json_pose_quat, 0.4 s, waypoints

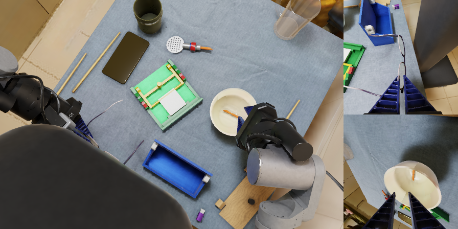R 383 -149 111, 43 23 -87, -89 -3 -45, 27. L 116 170 100, -7 -74 -67, -99 12 -4, 10. Camera 167 -56 904, 14 9 -99, 52 -85 0
{"right": {"position": [0.383, -0.149, 0.111], "rotation": [0.238, -0.714, 0.653, -0.083], "gripper": 0.027}, "left": {"position": [0.116, 0.170, 0.100], "rotation": [0.293, 0.600, -0.689, 0.281], "gripper": 0.010}}

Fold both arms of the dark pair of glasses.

{"left": {"position": [0.134, 0.159, 0.149], "rotation": [0.271, 0.572, -0.719, 0.288], "gripper": 0.000}}
